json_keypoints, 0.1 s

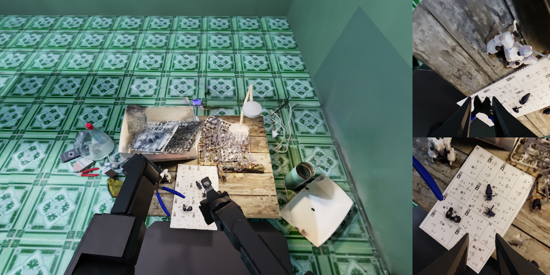R 356 18 112, 43 33 -84, 51 -86 -7, 33. L 412 221 103, -7 -10 -99, 78 -62 1, 26. Base. Camera 219 25 798, 50 0 -86, 0 -100 0
{"right": {"points": [304.9, -21.5, 212.9, 342.8, 40.1, 113.6, 369.7, -5.0, 109.8]}, "left": {"points": [420.0, 233.9, 222.2, 429.8, 206.9, 103.5, 393.7, 235.7, 102.9]}, "base": [0.0, 0.0, 0.000]}

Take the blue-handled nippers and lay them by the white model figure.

{"right": {"points": [307.4, -29.6, 217.4, 345.5, 26.1, 114.5, 368.0, -22.6, 110.6]}, "left": {"points": [417.9, 247.1, 222.0, 418.6, 226.5, 103.3, 402.0, 237.7, 103.0]}}
